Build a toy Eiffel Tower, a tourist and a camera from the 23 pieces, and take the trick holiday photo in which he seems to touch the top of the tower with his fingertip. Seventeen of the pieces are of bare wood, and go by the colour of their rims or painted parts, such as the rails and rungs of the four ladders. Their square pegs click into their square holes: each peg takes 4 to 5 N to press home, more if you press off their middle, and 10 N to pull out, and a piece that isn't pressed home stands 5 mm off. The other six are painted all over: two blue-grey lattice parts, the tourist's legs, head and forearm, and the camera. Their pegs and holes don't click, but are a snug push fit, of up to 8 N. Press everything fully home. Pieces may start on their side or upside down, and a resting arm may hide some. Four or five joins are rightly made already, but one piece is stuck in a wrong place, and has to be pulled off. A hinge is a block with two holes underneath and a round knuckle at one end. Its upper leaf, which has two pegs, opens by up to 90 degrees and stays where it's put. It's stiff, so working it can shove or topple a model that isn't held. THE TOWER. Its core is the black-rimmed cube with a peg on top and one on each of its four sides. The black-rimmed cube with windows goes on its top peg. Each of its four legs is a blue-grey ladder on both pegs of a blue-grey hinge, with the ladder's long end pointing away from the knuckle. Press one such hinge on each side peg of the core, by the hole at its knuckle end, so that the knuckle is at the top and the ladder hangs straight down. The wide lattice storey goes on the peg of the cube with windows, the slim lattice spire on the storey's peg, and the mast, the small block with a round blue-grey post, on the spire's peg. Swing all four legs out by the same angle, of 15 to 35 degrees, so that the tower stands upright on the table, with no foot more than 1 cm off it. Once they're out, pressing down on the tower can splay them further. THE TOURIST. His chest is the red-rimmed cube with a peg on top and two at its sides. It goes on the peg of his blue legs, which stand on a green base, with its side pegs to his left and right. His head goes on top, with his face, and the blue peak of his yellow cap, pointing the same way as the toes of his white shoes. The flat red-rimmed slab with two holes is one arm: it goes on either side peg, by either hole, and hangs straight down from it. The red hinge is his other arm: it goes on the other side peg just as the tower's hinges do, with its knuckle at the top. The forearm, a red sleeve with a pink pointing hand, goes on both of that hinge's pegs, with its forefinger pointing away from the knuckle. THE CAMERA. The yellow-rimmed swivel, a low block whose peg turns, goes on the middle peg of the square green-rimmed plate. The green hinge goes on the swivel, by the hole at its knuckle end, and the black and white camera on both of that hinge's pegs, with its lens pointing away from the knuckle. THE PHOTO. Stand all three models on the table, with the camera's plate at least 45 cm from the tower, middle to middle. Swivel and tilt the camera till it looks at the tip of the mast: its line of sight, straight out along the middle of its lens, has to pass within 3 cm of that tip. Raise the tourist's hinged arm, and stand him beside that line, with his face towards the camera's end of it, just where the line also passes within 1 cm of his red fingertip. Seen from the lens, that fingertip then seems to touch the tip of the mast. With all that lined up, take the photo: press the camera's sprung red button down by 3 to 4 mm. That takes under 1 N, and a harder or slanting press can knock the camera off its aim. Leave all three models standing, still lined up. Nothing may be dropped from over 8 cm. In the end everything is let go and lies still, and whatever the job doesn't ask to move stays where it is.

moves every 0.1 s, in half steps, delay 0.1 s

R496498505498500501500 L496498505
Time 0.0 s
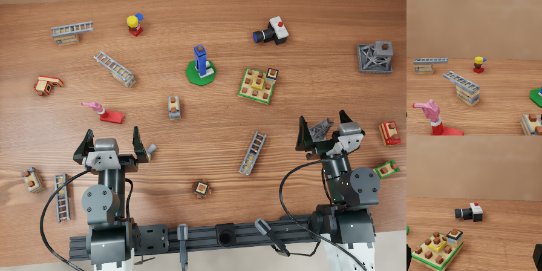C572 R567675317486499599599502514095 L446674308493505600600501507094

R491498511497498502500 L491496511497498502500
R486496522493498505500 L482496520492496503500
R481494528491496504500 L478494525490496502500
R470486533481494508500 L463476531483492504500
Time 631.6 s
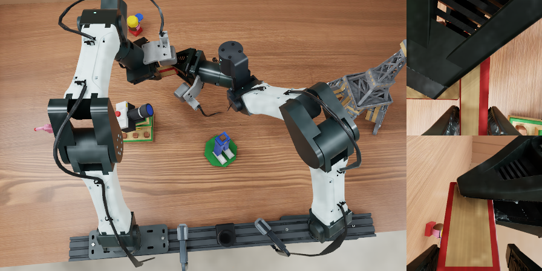C572 R474688360407516533482402495053 L468692353544590507515501401015

R498504511499506498500
R502502510499506498500
R504504509499506498500
R504506509499506498500
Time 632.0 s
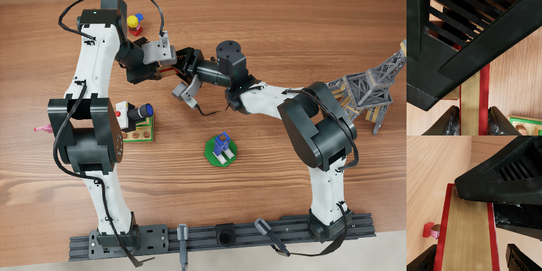C572 R474688361407515534482402495053 L468692353544590507515501401015

R505506507499506498500
R505506507499506498500
R505506507499506498500
R505506507499506498500
R505506507499506498500
R503506505
R502504503
R501504502
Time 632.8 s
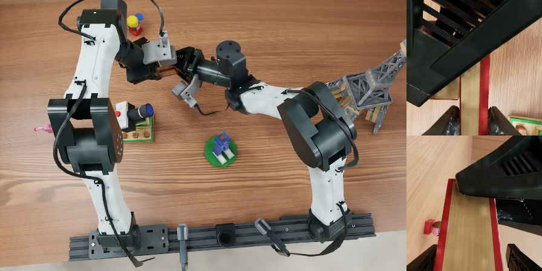C572 R474688361408516536482402495053 L468692353544590507515501401015

R502504499
R502504499
R502504499
R502504499
R502504499
R502504499
R501504497
R501504497
hold
R502504499499500498464
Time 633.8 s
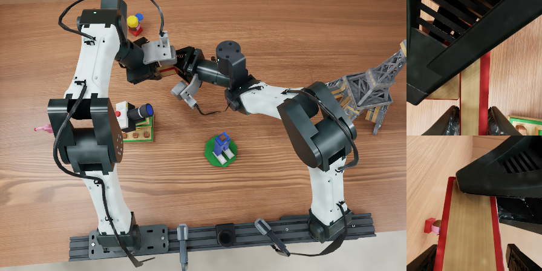C572 R474688362408516536481402495053 L468692353544590507515501401015

R501504497499500498464
R501504497499498498483
R501500497500498500486
R501500497500498500486
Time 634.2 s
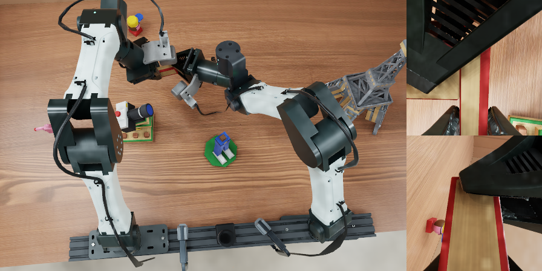C572 R474688362408516537481402496031 L468691353544590507515501401015

R502500499500500500486
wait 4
L500500500500500500538
L500500500500500500538
L500500500500500500526
hold
hold
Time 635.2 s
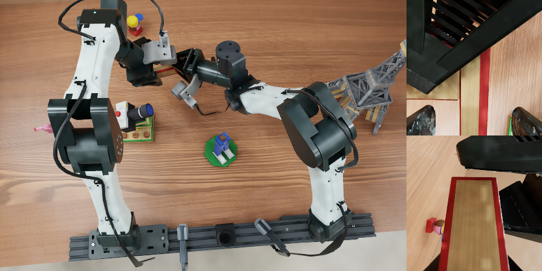C572 R474688362408516536481402496031 L468691353544590507515501401052

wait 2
L488490501
L477478502502496499500
L472466502
L464460501
L465462502500500500500
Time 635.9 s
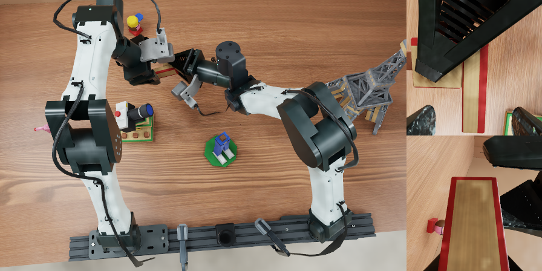C572 R474689362408516536481402496031 L465685352544589507516500401052

L471468503
R506498505496500501490 L472480495503500498500
R514498510491502501490 L470494482503498498500
R522496511481504504490 L475488457503492493500
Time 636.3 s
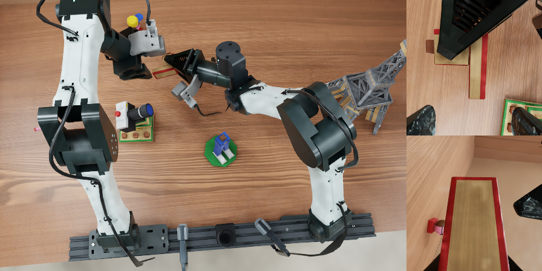C572 R474689361408517536481402498031 L462680351545589509517502401052

R527492511473504504490 L482478439505486487500
R531486510470506506490 L503474430506486481500
R530472508470504509490 L518478424505486479500
R526460502475504510490 L527486430502488479500
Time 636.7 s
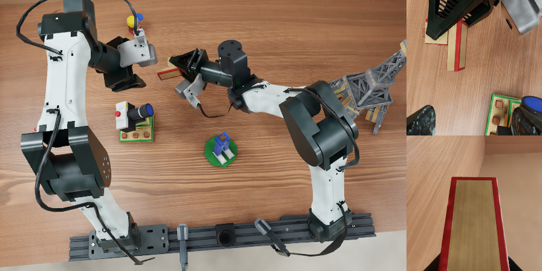C572 R478694363410525537480403515031 L461673341549585519522509403052

R523454498475502510490 L534496430498490477500
R522454497474504511490 L540502431497490475500
R522458497474504511490 L543506429496490476500
R522458497472506512490 L548510425495492475505
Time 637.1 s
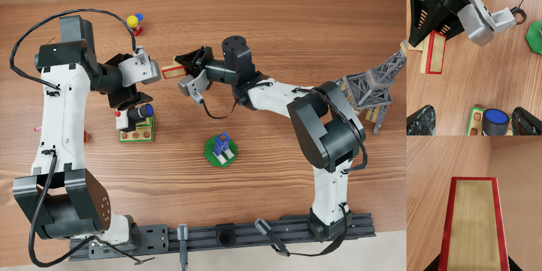C572 R481693362411529536482407531031 L467670330557578525526512404052

R524460496471506511490 L552514425495492475505
R523460494471506511490 L552520428492492474500
R523460494471506511490 L553526429489492474500
R523460494471506511490 L553532429487494475500
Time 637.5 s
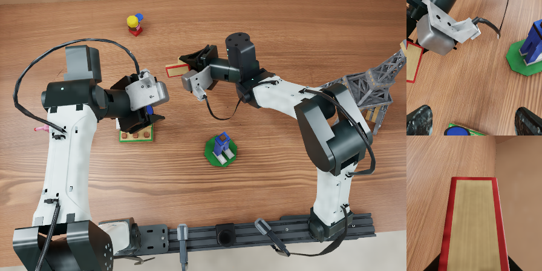C572 R484693362413534535486413548031 L474669318564570530530514406056

R520460494474506511490 L551534430485494474500
R520456494472506512490 L555538432483494475500
R522456492470508513490 L558540436483496475500
R518454495475508513490 L552542442480496478500
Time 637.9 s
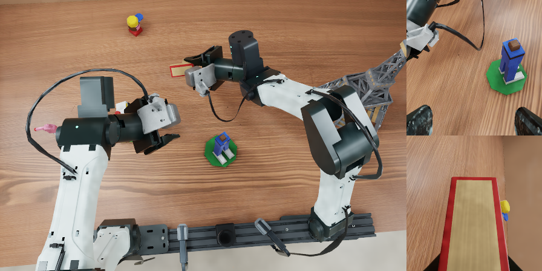C572 R488693360414539534491424565031 L485672307573561531530513406056

R520454494472510512490 L549540454477494482500
R523458491464510511490 L551540465478494486500
R525456490462514512490 L541540472478494489500
R524448496463516513490 L525540480475492493500
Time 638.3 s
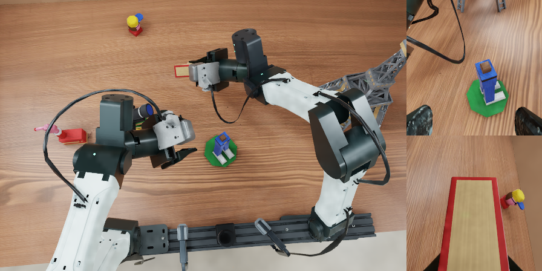C572 R492695357417546531497441580031 L494673301579555529529509405056

R519442496464516515490 L509540492477490499500
R520442498461518515490 L501536497482490503500
R519440499463518513490 L496534501486492505500
R517434500464520515490 L494534502489492505500
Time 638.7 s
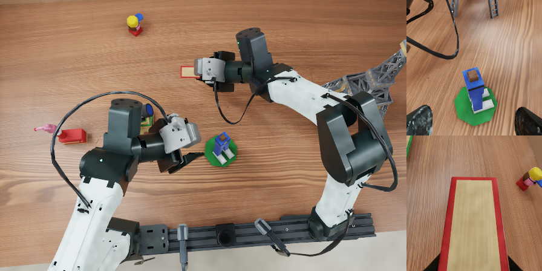C572 R495695354419553527505460592031 L495673300579554528531505405056

R516432501467520516490 L494534502489494505500
R517432500467522516490 L494534502489494505500
R516436499466522514490 L493534500489494505500
R516436499466522514490 L493534500489494505500
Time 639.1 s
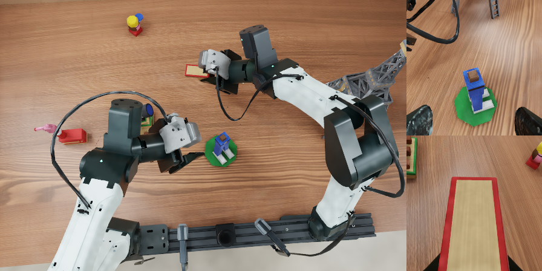C572 R499694352422558524517483597031 L495673300579554529531504405056

R509438506482516513490 L493534500489494505500
R509438506484516511490 L494536502489496505500
R509442503482516510490 L494536502489496505500
R511442505482516510490 L494536502489496505500
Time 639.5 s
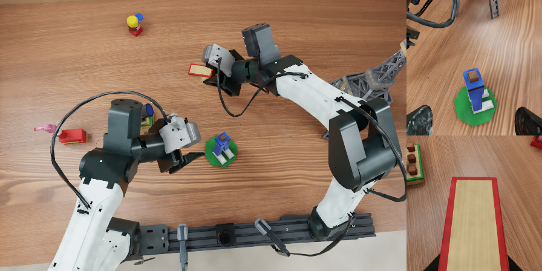C572 R500693350424561521526499597031 L495673300579554529531504405056

R510440508482516510490 L494536502489496505500
R512440506482518510490 L494536502489496505500
R511442505484518509490 L494530502492496506500
R508442509494512509490 L494518502495496503500
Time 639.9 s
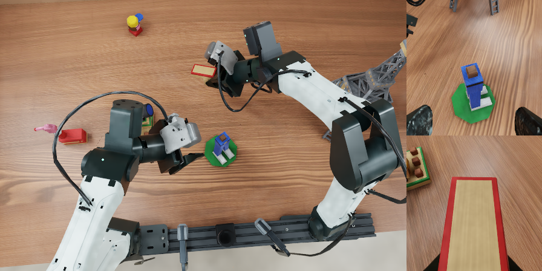C572 R502693348426564518534514593031 L495677300578556527532501405056

R505444514501508509490 L497508502
R503446515507504507490 L498506501
R502448513507502507490 L498504501
R500446514510502508490 L498504501
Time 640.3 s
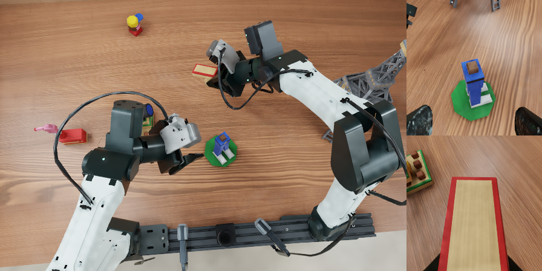C572 R503692348426565518537517591031 L495677300578557527533501405056

R500448514510500508490 L498504501
R500448514510500508490 L498504501
R500448514512500506490 L498504501
R500448514510500508490 L498504501
R502448513510500508490 L498504501
R502448513510500508490 L500504500
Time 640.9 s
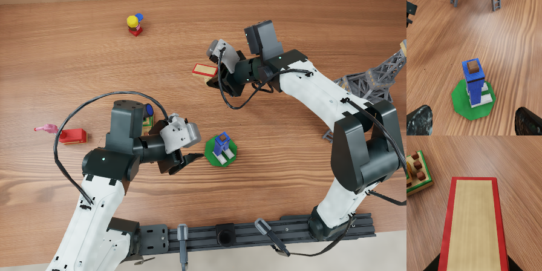C572 R503692348426565518537517591031 L494677300577557527533501406056

R502448513510500508490
R500448514510500508490
R500500500500500500490
R500500500
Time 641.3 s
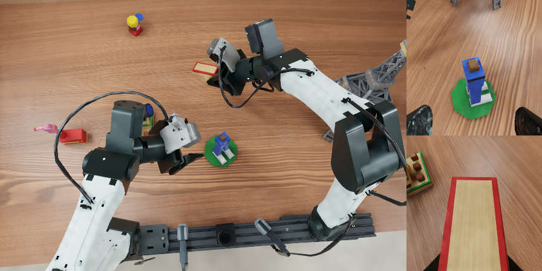C572 R503691349426564519538517591031 L494678301577557528533500406056

hold
hold
hold
hold
hold
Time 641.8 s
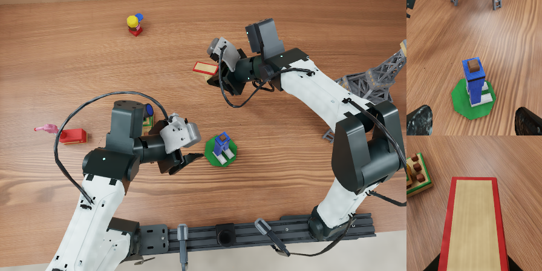C572 R503691348426564519538517591031 L494678301577557528533500406056

hold
hold
hold
hold
hold
hold
R500500500
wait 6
R501500497496504501490
R503498493490506500490
R503496486483510500490
R500490486480514499490
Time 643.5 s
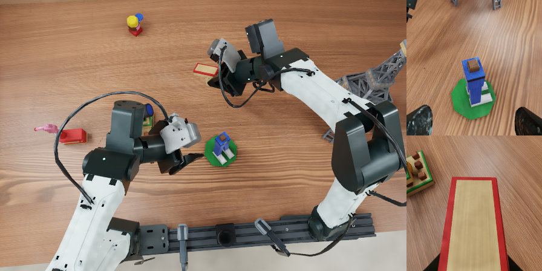C572 R504692346427567516540523589031 L494678301577557528533500406056

R501484484474520501490
R506480484471524501490
R506478481467528501490
R505472479467530501490
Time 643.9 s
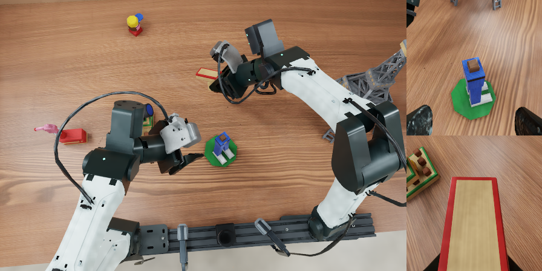C572 R505693343429570511549536580031 L494678301577557528533500406056

R505466479467532501490
R504462478468532500490
R504458478470532499490
R503458476470532499490
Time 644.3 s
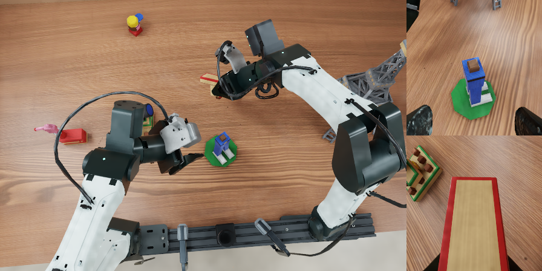C572 R507692339433574505562552558031 L494678301577557528533500406056

R503460476470532499490
R502462474472532498490
R502464474471534496490
R502464474471534496490
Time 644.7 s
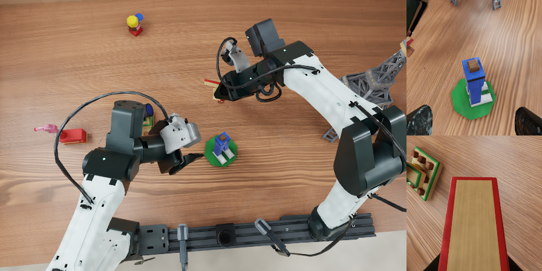C572 R508691335436577501571558539031 L494678301577557528533500406056

R505464475472534495490
R505464475472534495490
R505464475472534495490
R503464476474534494490
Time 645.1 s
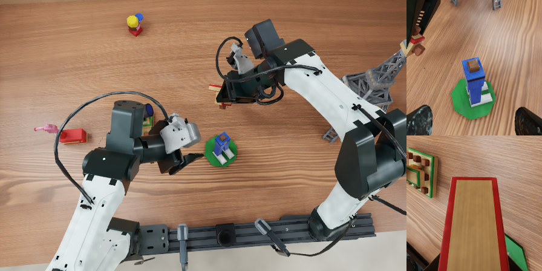C572 R510689331440580496578560514031 L494678301577557528533500406056

R503466473473534492490
R503466473474534491490
R505468475473536489490
R506468474473536489490
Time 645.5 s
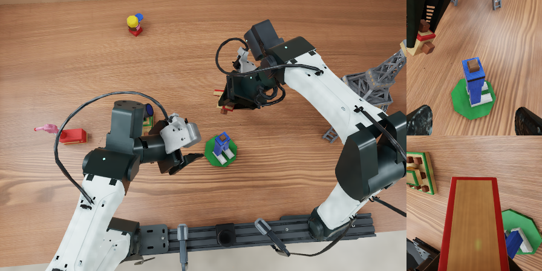C572 R511688327444582490583556490031 L494678301577557528533500406056

R506468474475536488490
R506470474475536488490
R506470474476536487490
R506470474476536487490
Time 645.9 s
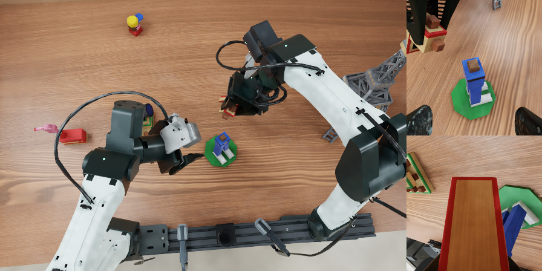C572 R513686322448584485582545466031 L494678301577557528533500406056

R508472473476536487490
R508472473477536484490
R508472473477536484490
R508472473479536483490
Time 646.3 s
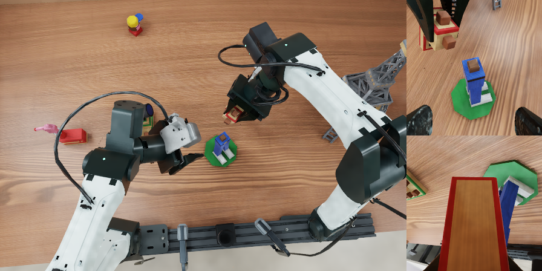C572 R514685318452585479578530445031 L494678301577557528533500406056

R509474472477538482490
R509474472477538482490
R509476472479536480490
R509478472479534480490
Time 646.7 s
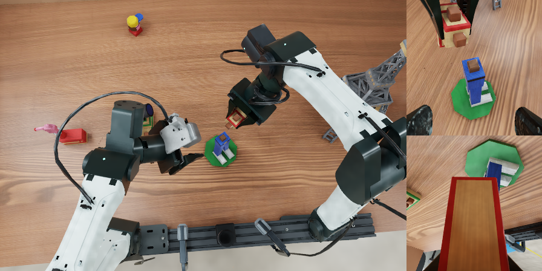C572 R516683314456586473568512428031 L494678301577557528533500406056

R496484473488526486490
R486488476497516492490
R483492475501510494490
R487496477502506496490
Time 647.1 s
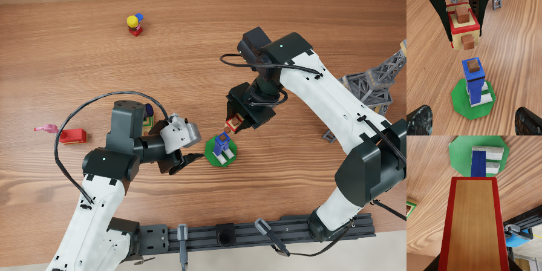C572 R514682311458586472561504421031 L494678301577557528533500406056

R491500477502504496490
R497502478
R497502478
R497504478
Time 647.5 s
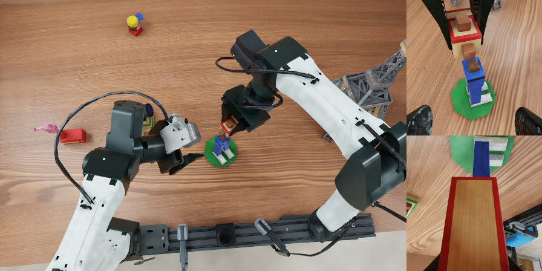C572 R511682310458586472560504420031 L494678301577557528533500406056

R494504477
R500502478
R503500483
R507500485
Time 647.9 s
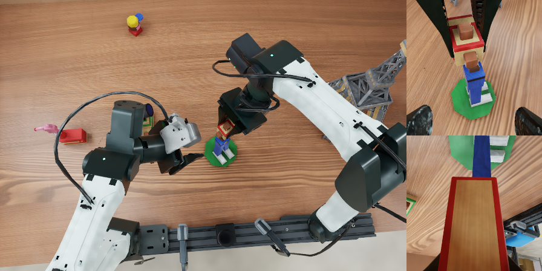C572 R510683308458586472560503420031 L494678301577557528533500406056

R505500487
R506500488
R505500487
R508500487
R508500487
R508500487
R508500487
R506498488
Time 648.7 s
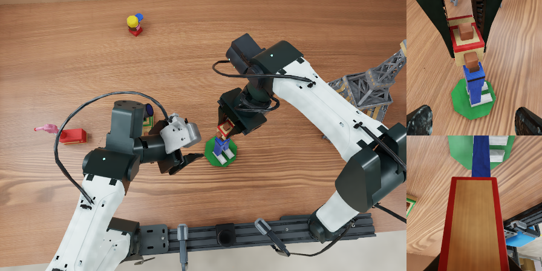C572 R510683308458586472560503420031 L494678301577557528533500406056

R505498489
R503500493
R502504496
R502502496
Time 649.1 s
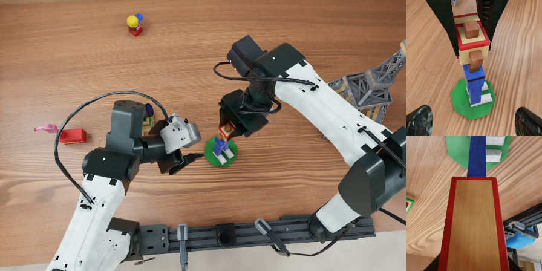C572 R511683307459587473560504420031 L494678301577557528533500406056

R502502496
R502502496
R502502496
R502502496
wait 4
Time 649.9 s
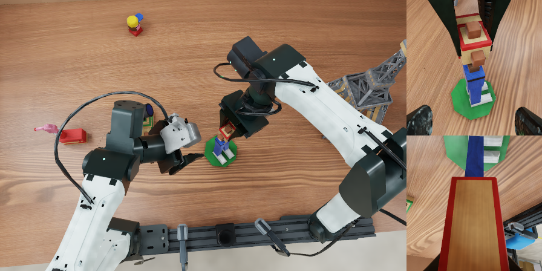C572 R511683307459587473560504420031 L494678301577557528533500406056

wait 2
R493502497
R489502495
R487502492497500499490
R487502492
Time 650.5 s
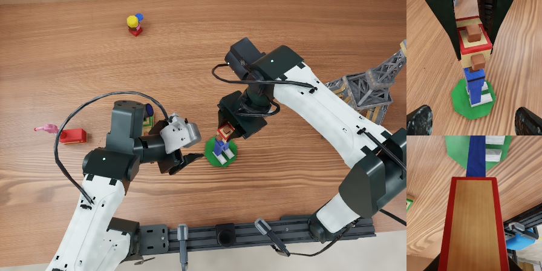C572 R510683306459587473561504420031 L494678301577557528533500406056

R492502496
R494502499
hold
hold
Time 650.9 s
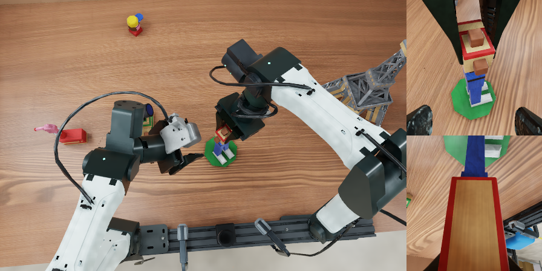C572 R509683305459587473560504420031 L494678301577557528533500406056

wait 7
R498506501
R498508501496500498490
R500514500495500496490
R499518498492500496490
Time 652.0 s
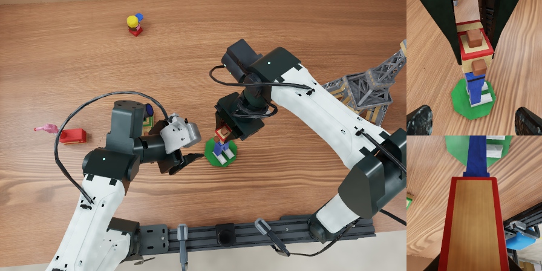C572 R508684306459587473560503420031 L494678301577557528533500406056

R502518499492500496490
R504518502492500496490
R503510501493500497490
R503502501497500499490
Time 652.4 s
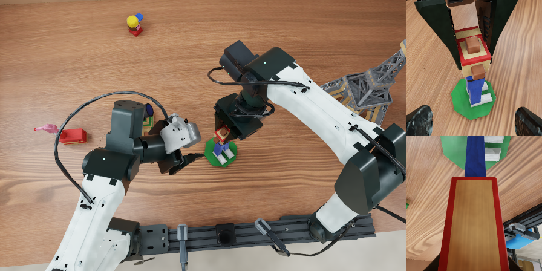C572 R508686306461587471560500420031 L494678301577557528533500406056

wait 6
R505514504499500496490
R509528503500500493490
R514540503499500488490
R520548501499498484490
R526554502498498480490
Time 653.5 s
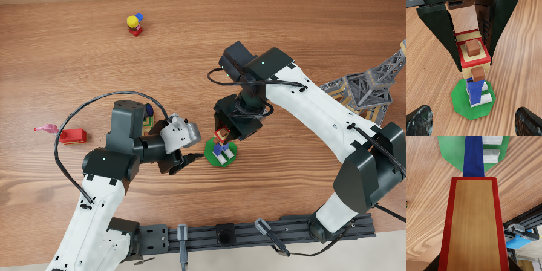C572 R508687306461587470560500420031 L494678301577557528533500406056

R530558501498498477490
R530552501500498478490
R530552501501498477490
R519534499500498486490
R506516498501500494490
R502506499500500500490
R499498498501500504490
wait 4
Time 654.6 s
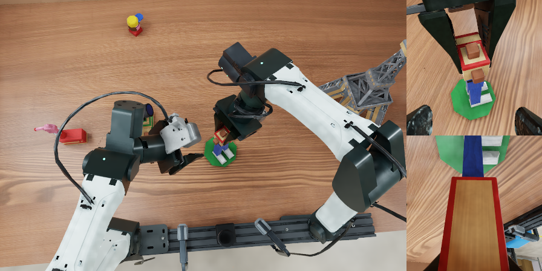C572 R508688306461587470560499420031 L494678301577557528533500406056

hold
hold
hold
hold
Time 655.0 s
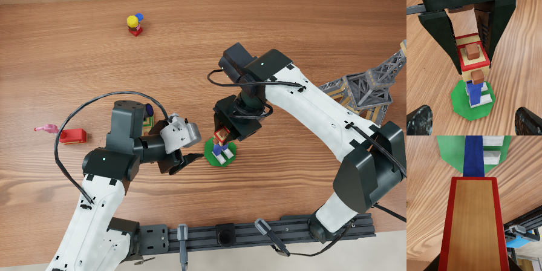C572 R508688306460587470560500420031 L494678301577557528533500406056

hold
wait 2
L489490515502496506500
L476478529504492509500
L466470543510490518500
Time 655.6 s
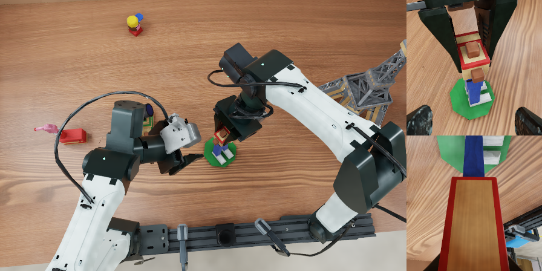C572 R508688306460587470561500420031 L494678300576559526534498406056

L459464550516490523500
L447474554517490532500
L434482560518490536500
L422486564517492542500
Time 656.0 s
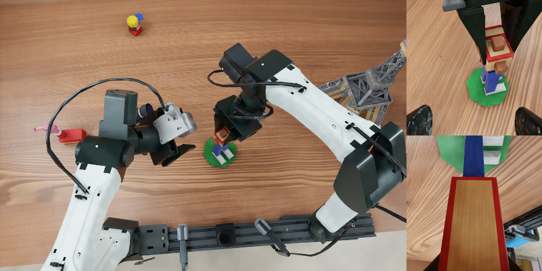C572 R508688306460587470561500420031 L487675307567567532539505408056

L415488564517492546500
L435490550516496537500
L430492543513498537500
L421496540508498540500
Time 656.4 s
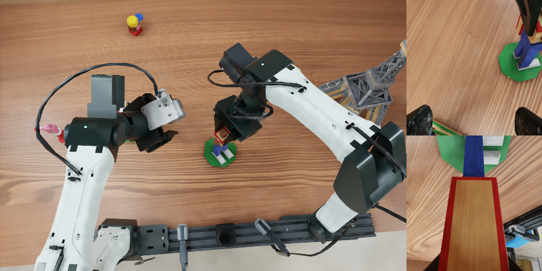C572 R508688306460587470561500420031 L477675314552577537540516410056

L431494538508498533500
L427496536506500537500
L418500533503500539500
L427498531502500535500
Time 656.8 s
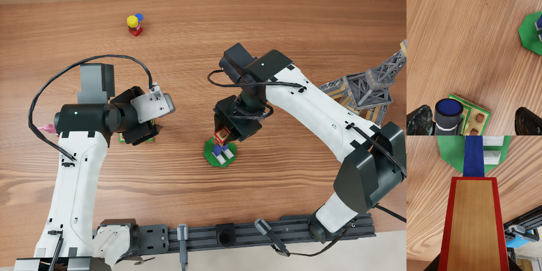C572 R508688306460587470561500420031 L466676318538585537538522410056

L421502526501502536505
L414502523498502540505
L423500519500502534500
L418504515496504537500
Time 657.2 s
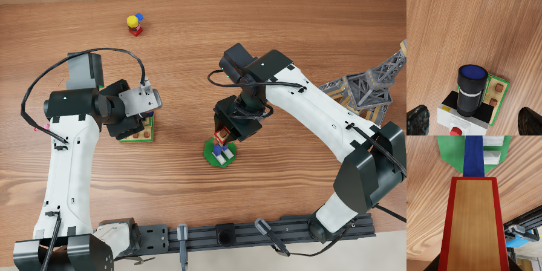C572 R508688306460587470561500420031 L455678321523591534533526409061

L410506514493504539500
L419504513492504535500
L415508508490506534500
L410508504486508536500
